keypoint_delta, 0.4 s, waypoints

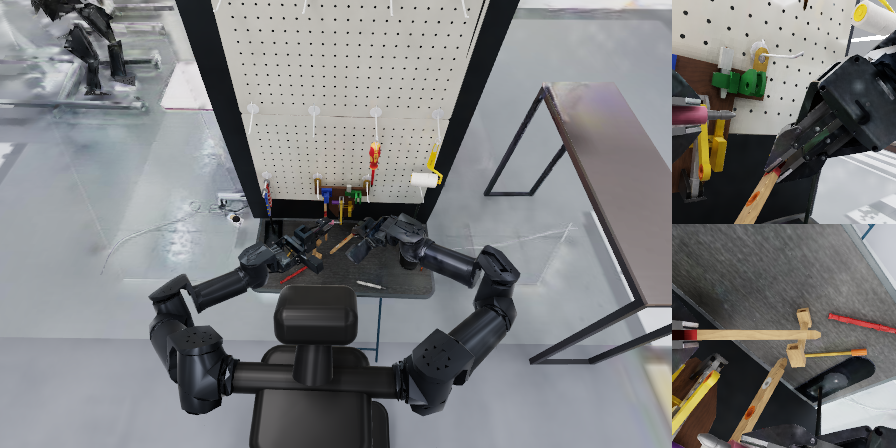R 81 1097 698, -38 79 49, -63 -60 48, 8. L -27 1057 706, 72 8 69, 8 98 -19, 15. Camera 1369, 0 83 55, 100 -1 0

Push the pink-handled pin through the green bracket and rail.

R486495505518503505523517493 L517482550500469505504497493
